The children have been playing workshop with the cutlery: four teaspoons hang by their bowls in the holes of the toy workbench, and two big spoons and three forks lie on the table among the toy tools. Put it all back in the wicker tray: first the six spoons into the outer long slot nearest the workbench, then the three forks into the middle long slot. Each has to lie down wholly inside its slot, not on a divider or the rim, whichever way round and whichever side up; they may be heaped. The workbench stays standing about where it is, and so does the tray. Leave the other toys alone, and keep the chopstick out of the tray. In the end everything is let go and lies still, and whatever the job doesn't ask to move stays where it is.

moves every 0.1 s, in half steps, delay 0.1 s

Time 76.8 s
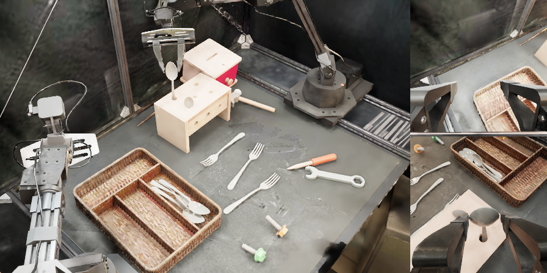C543 R478668499509550414400504492033 L419671426478564574404500471059

R497448506500502508490
R497466506500502506490
R497470506500502506490
R496472504500502506490
R497474506500502506490
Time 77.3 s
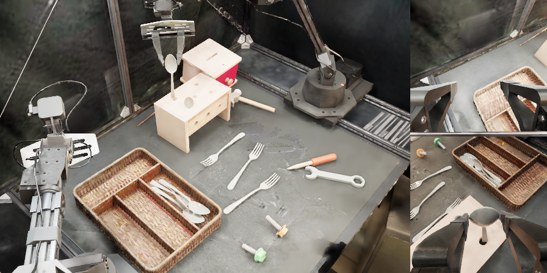C543 R478663499509550414400503492033 L419671426478564574404500471059

R497478506500502506490
R497484506
R498494504
R498498504
R498500504
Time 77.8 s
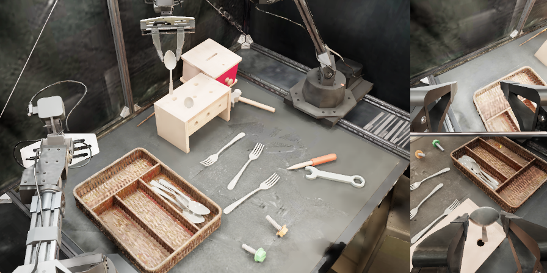C543 R478660499507550414400500492033 L419671426478564574404500471059

R498500504
hold
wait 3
R502490482506500503490
R503480462508498506490
R507482437519494515490
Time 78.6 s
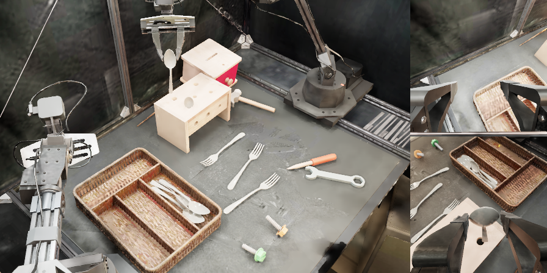C543 R477659499505551414400500494033 L419671426478564574404500471059

R512492416529490522490
R513502406533490524490
R513512406532490522490
R511522427525492515490
R511528430524492514490
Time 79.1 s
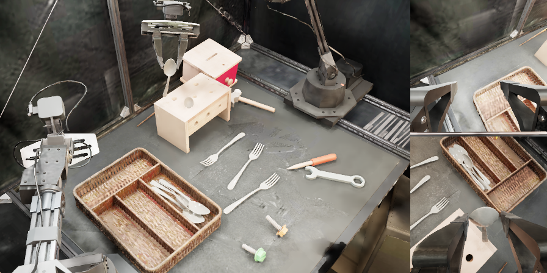C543 R479657483499567426402485487033 L419671426478564574404500471059

R511532427526494514490
R511534421526494514490
R515536413525492515490
R514540416524492514490
R514544418524494514490
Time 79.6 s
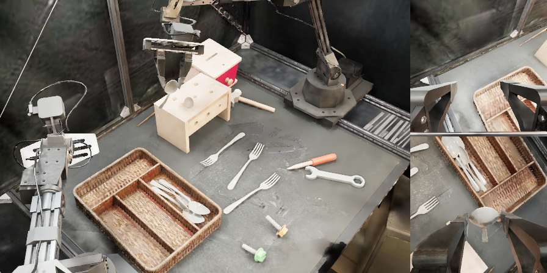C543 R480661467493579439405475480033 L419671426478564574404500471059

R512534442518496508490
R511542444519496509490
R509550439521494511490
R508558424525494512490
R512552437520494506490
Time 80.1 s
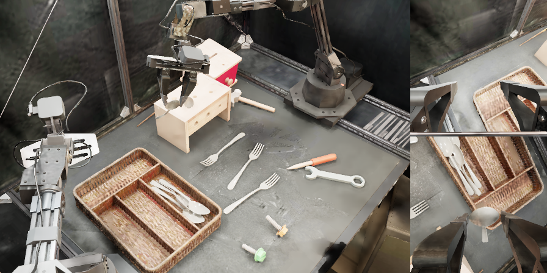C543 R481666455485585450409468474033 L419671426478564574404500471059

R509554439518494508490
R504556439519494512490
R501564431524494514490
R508548441518492511490
R508554444518494511490
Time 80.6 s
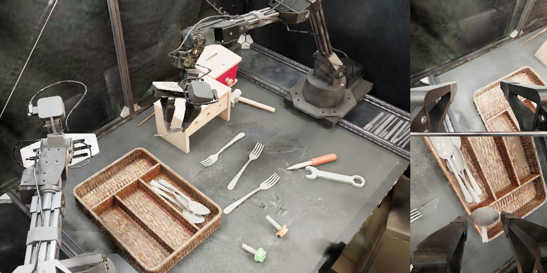C543 R483676442479590462412466466033 L419671426478564574404500471059

R502562446521494514490
R502574441523494516490
R509556448518492511490
R507558452518494513490
R503568456522494515490
